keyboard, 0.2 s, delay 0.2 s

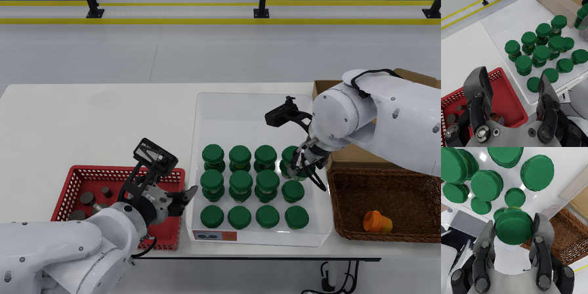R 175 610 374, -13 98 14, 83 3 56, 60. L -93 551 310, 43 45 78, 84 11 -52, 76. Camera 773, -1 82 57, 100 2 0

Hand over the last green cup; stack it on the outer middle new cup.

R> d1 f5 x11 L> a6 f1 k1 q1
